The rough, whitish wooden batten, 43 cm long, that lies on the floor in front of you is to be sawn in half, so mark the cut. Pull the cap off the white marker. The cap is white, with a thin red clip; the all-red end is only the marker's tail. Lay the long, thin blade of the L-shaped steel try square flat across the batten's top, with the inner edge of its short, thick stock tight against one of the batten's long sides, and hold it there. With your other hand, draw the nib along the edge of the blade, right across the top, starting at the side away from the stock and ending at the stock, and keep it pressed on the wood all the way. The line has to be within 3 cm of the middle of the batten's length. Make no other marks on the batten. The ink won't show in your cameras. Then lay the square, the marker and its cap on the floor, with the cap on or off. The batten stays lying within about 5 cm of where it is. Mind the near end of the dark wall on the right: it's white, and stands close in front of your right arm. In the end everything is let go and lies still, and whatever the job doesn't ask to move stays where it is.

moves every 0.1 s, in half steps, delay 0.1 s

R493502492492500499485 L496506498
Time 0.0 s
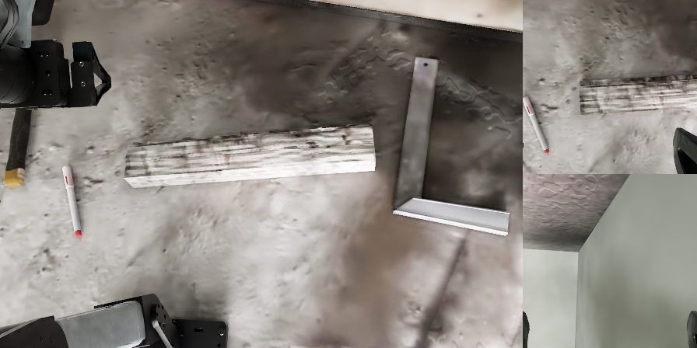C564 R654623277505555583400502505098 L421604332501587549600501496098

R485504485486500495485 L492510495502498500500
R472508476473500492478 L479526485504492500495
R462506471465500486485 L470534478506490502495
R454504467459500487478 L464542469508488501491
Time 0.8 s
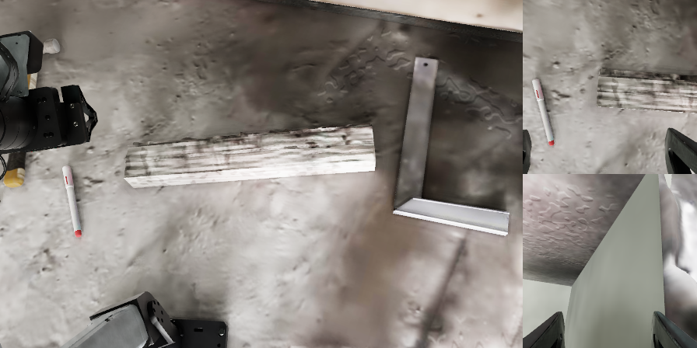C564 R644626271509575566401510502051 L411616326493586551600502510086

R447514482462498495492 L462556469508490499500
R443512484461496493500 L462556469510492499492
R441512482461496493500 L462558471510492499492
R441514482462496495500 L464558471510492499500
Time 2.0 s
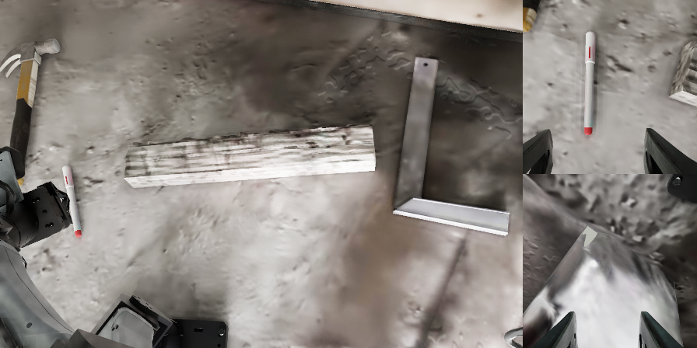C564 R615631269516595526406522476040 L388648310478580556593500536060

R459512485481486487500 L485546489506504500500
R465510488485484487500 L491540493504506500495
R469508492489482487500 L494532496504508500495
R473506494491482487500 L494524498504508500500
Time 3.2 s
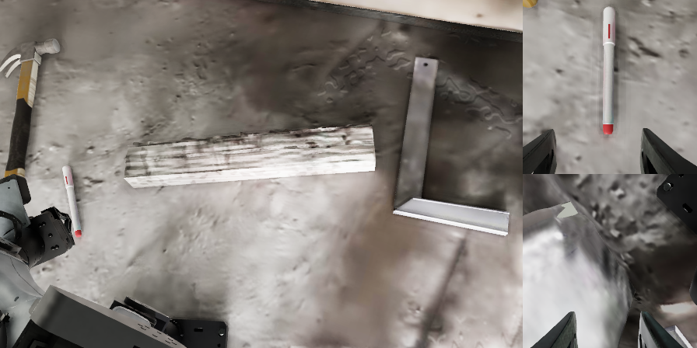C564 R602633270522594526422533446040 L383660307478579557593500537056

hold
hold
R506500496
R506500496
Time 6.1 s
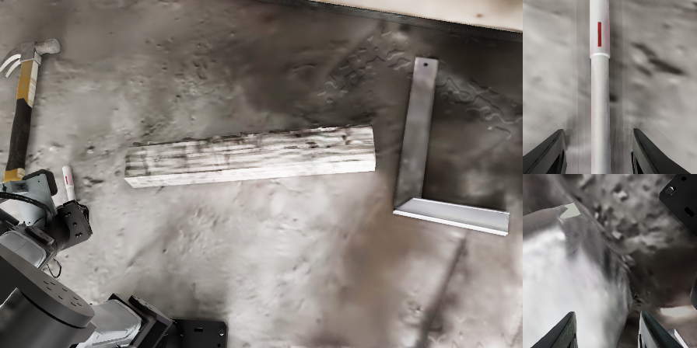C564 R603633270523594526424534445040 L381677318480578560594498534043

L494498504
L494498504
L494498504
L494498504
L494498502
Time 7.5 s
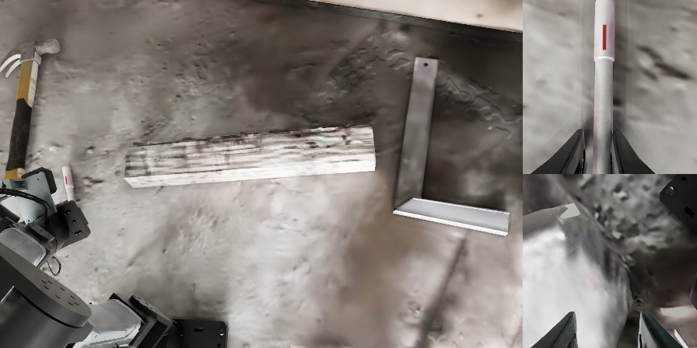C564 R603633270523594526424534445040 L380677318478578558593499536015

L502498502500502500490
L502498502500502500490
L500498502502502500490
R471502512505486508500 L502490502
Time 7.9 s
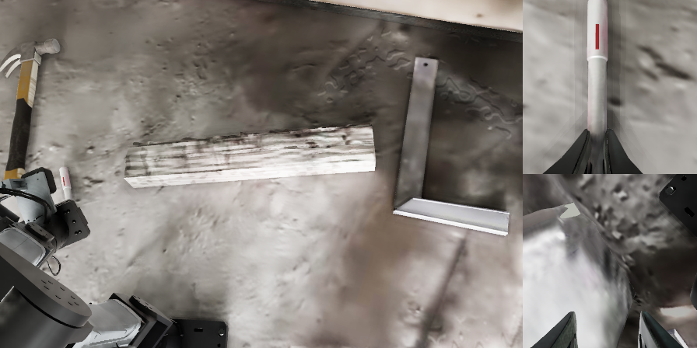C564 R603633270523594526424534445040 L380677318478579558593499536011

R441506522507474516500 L502482502
R449504520507478514500 L500482502
R445506520509482519500 L504460506
R433508521508478524500 L507438510504504504490
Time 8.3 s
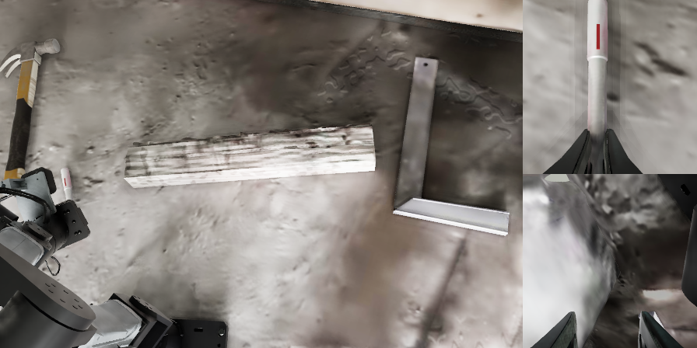C564 R595633273514594531432532435040 L381676317480580557593498536011

R445508516506482522500 L501440512507504508490
R449512510502486522500 L513438519509508509490
R448514508497482520500 L539442517504514506490
R450516508497480518500 L541444517504514506490
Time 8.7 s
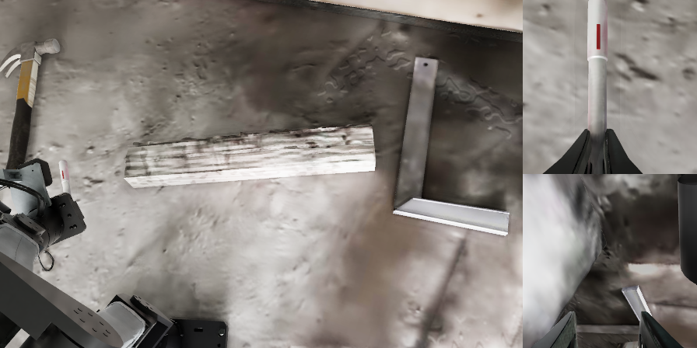C564 R587633276501593537440530426040 L385669318483580557595498532011

R458516503493482515500 L542444521507516508490
R464516503493482511500 L554454520506516506490
R466516502493478509500 L568456521506520504490
R476516504492486507500 L545464517506512504490
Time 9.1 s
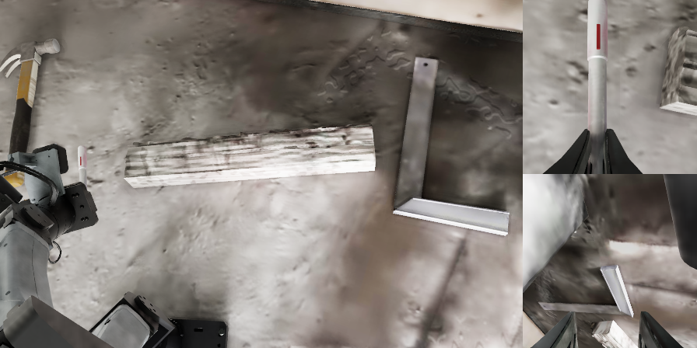C564 R580633276490593536450527418040 L395662320489580559598498520011

R476514504490482505500 L545466517504512504490
R472510504488478505500 L555466516504514502490
R468506504488474507500 L569462517504518502490
R474504506492482505500 L545466515506510504490
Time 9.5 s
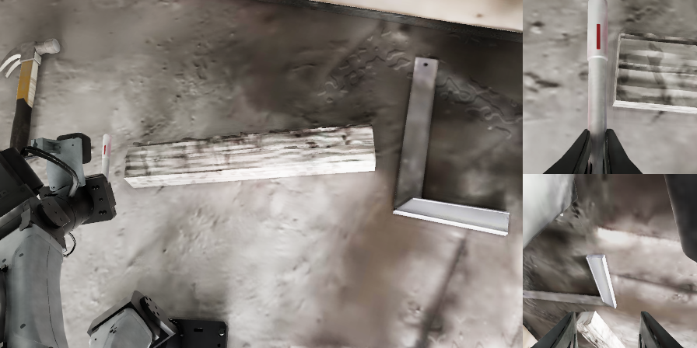C564 R576633276483593532460523411040 L407659322496580560600498509011

R470496506494480506500 L547472513506510504490
R464488507495476510500 L557476508504512502490
R459484509493474513500 L573476507504516502490
R466488506495478510500 L549478507504510502490
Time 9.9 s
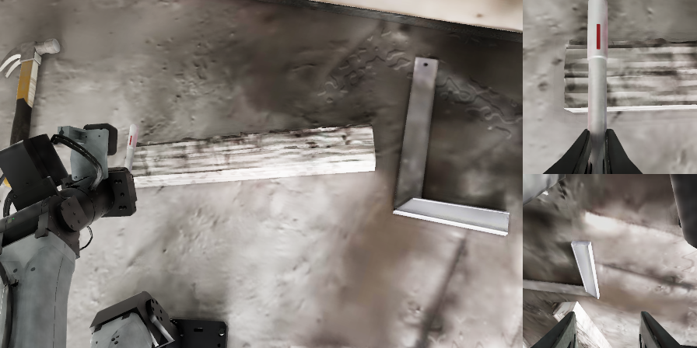C564 R571632276477594526470519406040 L418656324502580561600499497011

R462486507493476511500 L548480503504508502490
R456480507493474511500 L558482502504510500490
R449476510491472513500 L574480501506514500490
R460484507493478511500 L550484500504508500490
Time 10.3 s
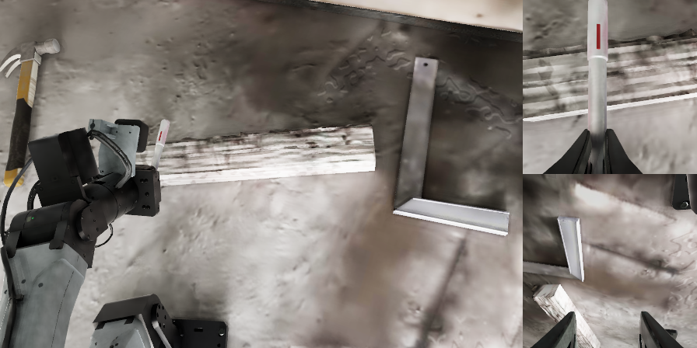C564 R566630277469593519482514403040 L430654323510579560599499485011

R457484513491480509500 L548486501504506500490
R447482518491476509500 L556486502504508502490
R437478523489472509500 L572482501504514500490
R453486517491480509500 L548482505506506500490
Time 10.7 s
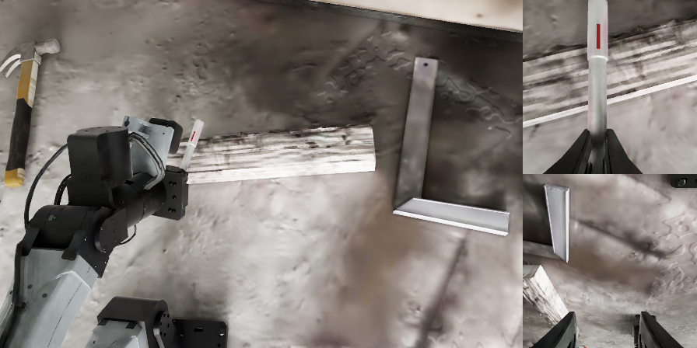C564 R559626279463592510495509401040 L442654322517580558596499474011

R452488524492480505500 L550480504506506500490
R446488532492476503500 L560484504506508500490
R437488543492470501500 L574482503506512500490
R454496531494478500500 L551484506506504500490
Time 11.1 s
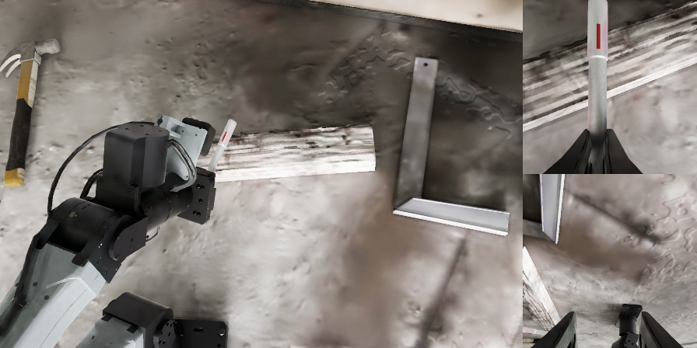C564 R551624283462592500506503400040 L454653320523579557593500463011

R454500535498474500500 L548484499506504498491
R449498540502472500500 L558484492506508498491
R437502551500466498500 L573484485506514498490
R453506538500474496500 L552484494506506498490
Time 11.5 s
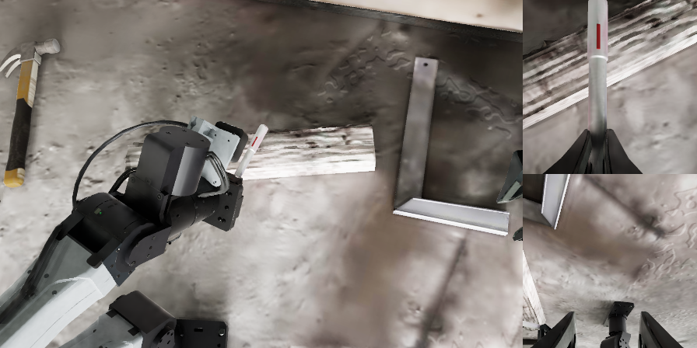C564 R543624290464593493519500402040 L464652317528580554589500454011

R455510537502474496500 L549486490506504498490
R453510544504470496500 L557486484506506498490
R446516554506466494500 L573482477506512496490
R459518543504474494500 L551484488506506496490
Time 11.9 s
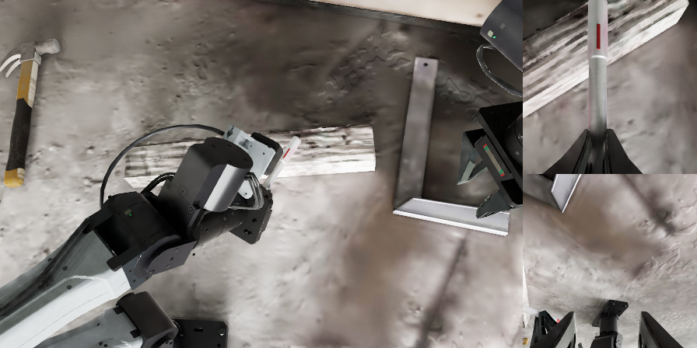C564 R534624297467593487532498405040 L475653312532581550584500446011

R463520541506472494500 L551486486506506496490
R461520545508470493500 L561486482506508496490
R457526547507468491500 L572486475506512496490
R467526537507472489500 L555486484506506496491
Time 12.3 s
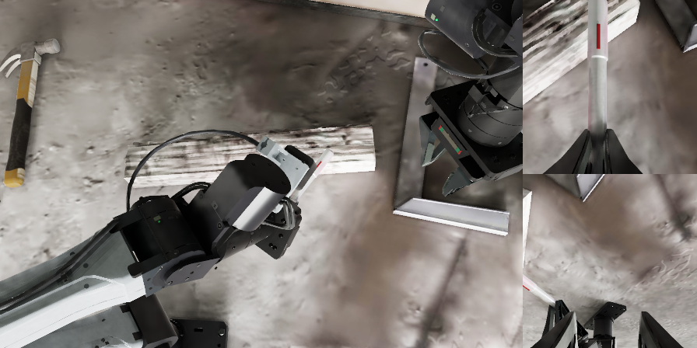C564 R527626304470594485545500410040 L485653307537580547578500438011

R472524532507474489500 L547486489506504496491
R478522528507474491500 L544486493506504496491
R480524528507476491500 L544486493506504496490
R484524523505478490500 L536488495506502496491
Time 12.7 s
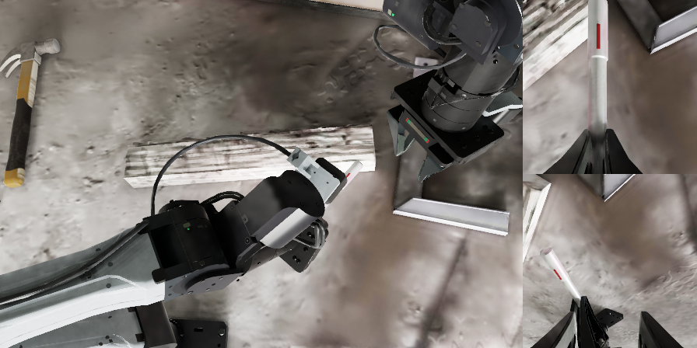C564 R522629309474595485555502417040 L493653302540580545574501433011

R485522519503480492500 L530488498504502496491
R489518515503484492500 L526486500504500496491
R491520513501484492500 L524486502504500496490
R491520513501482492500 L522488502506500494490
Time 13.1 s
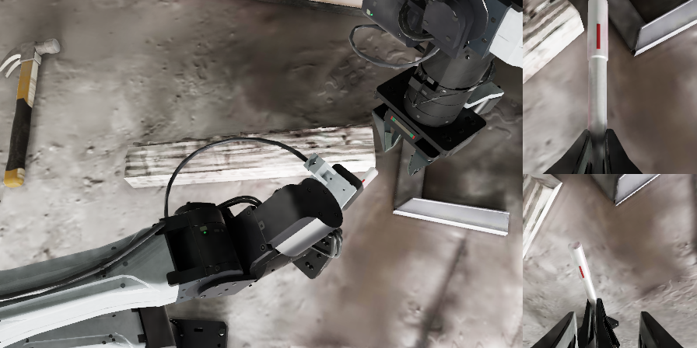C564 R519631312478596485562502421040 L497653300541580543572501430011

R489522513501482490500 L520488503506500494490
R489524513501482490500 L518490501
R491522511501484490500 L516492503504500498491
R497518508501488492500 L513490507
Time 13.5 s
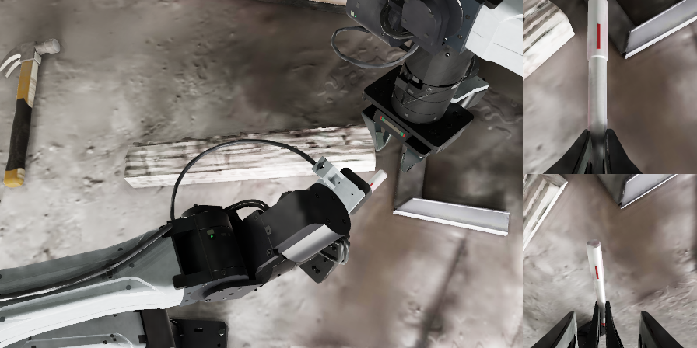C564 R517632313481597483567500426040 L499653299543580543570500429011

R498514506502492494500 L511486509504498496491
R500512504502494496500 L509486507504498496490
R500512504500494496500 L509488507504498496490
R500514504500496496500 L509488507
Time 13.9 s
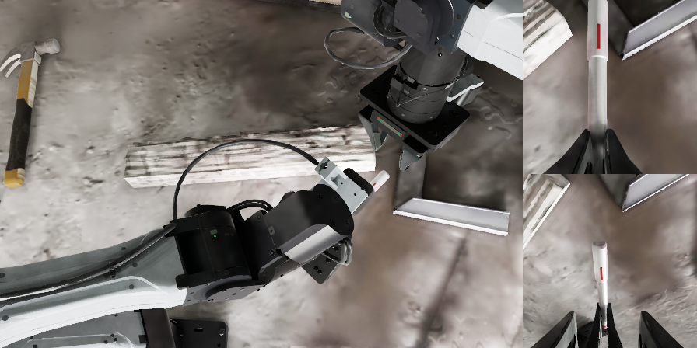C564 R517633314483597484569500428039 L499653299543580543570500429011

R500512504 L507490508
R500508502 L504494506
R500504500
hold
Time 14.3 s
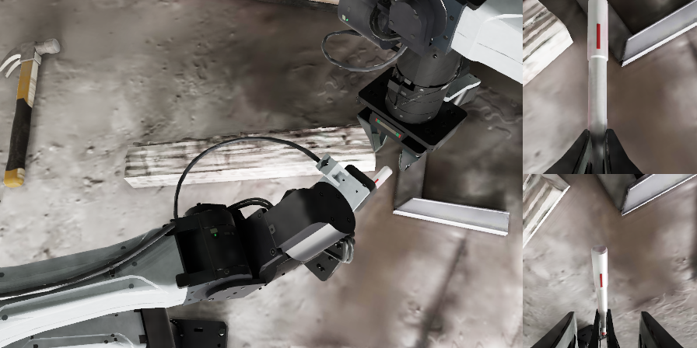C564 R517634314484597483570499429039 L500651300544579544571500429011

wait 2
R498510500
R496518498
R492540495
R493558488
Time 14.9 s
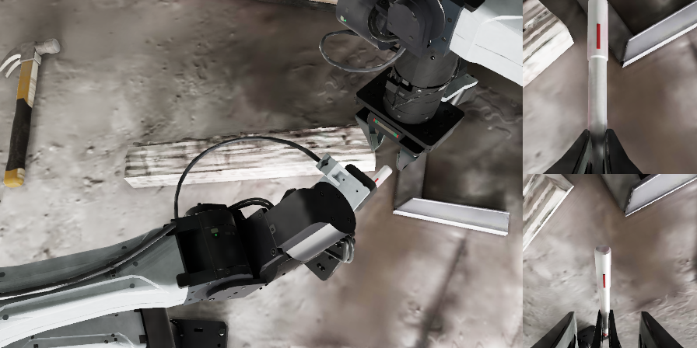C564 R516635315484597484571500429039 L500651300544578544571501429011

R499546488
R501536488
R497530492
R497532490
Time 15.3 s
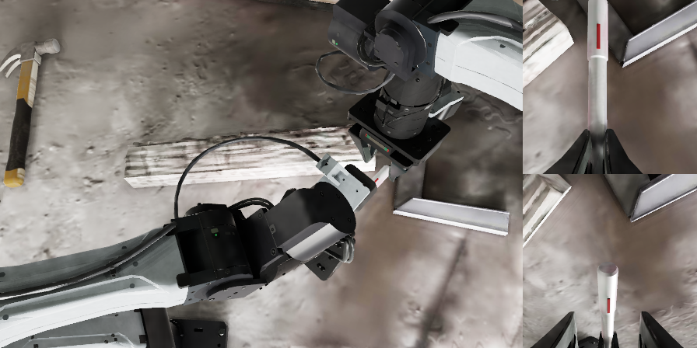C564 R514643315485597484572500430039 L501651300544578544571501429011

R499528488
R503518490
R503516490
R502516494
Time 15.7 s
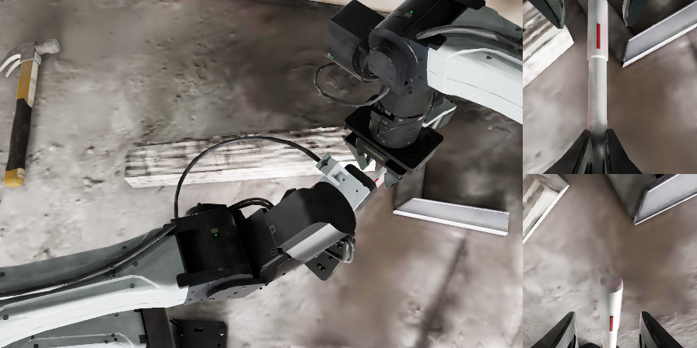C564 R513647314485597483572499430039 L501651300544578544571501429011

R501520492
R501520492
R501520492
R501518492
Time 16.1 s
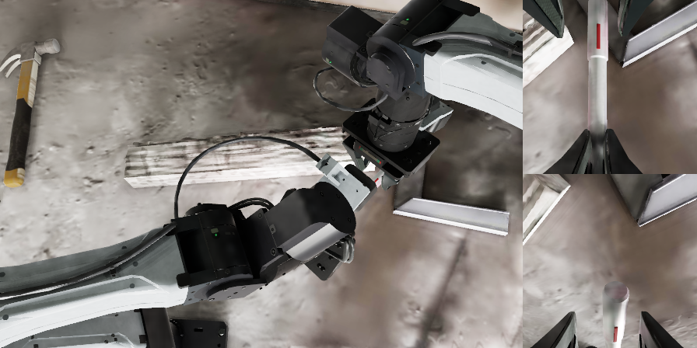C564 R513649314484597484572500430039 L501651300544578544571501429011

R503516492496504496461
R505514492496504496461
R504512494498504498485
R504512494498504498487 L504500496
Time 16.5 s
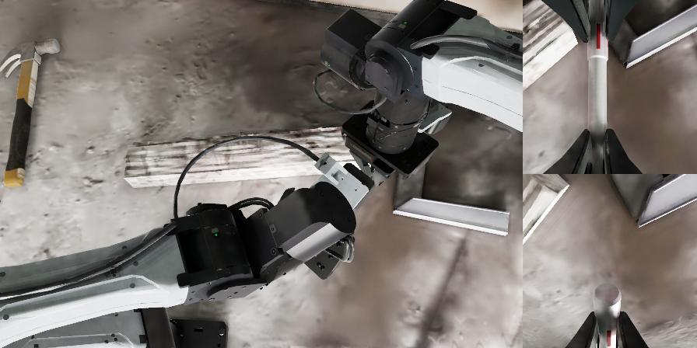C564 R513650314485597484572500430014 L500651301543578545572501430011

R504512494498504498487 L504500496
R504510494498504498487 L502498496
R504508496 L502496496
R504504498 L502494498
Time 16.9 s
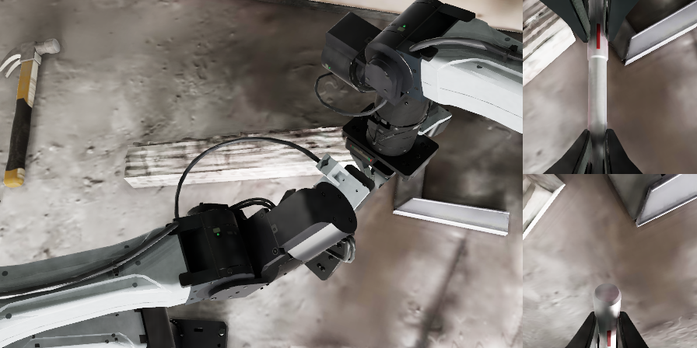C564 R513651313485597483571499430014 L500652300542579544571501430011

R504502500 L502494500
L502492502
L502492502
L502492502
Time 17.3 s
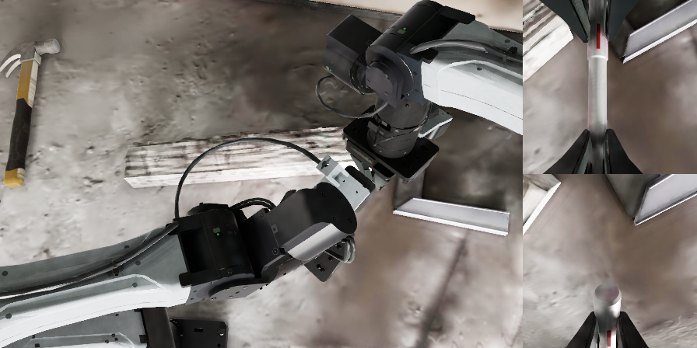C564 R513651313484597482571498429014 L500652300542580543571501429011

L502492502
L502492502
L502494502
L502494502
L500494502
L500494502
L500496502
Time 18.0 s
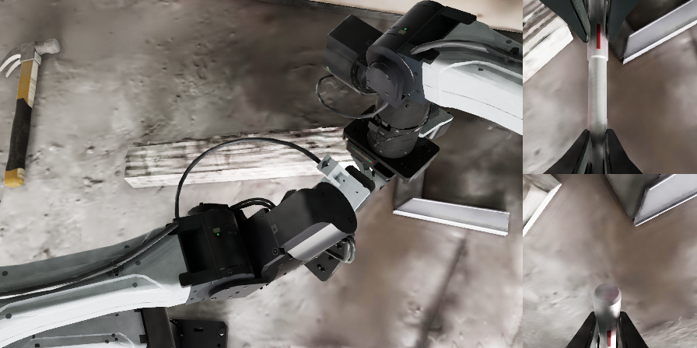C564 R513651313485597483570499429014 L500652300543579543571501429011

L500496502
L500496502
L500496502
L500496502
hold
L500496502
hold
L500498500500500500520
L500498500500500500520
L498502500500500500515
R494498494494498502490 L488530495495500514500
R491498493494498504490 L488538495495500516500
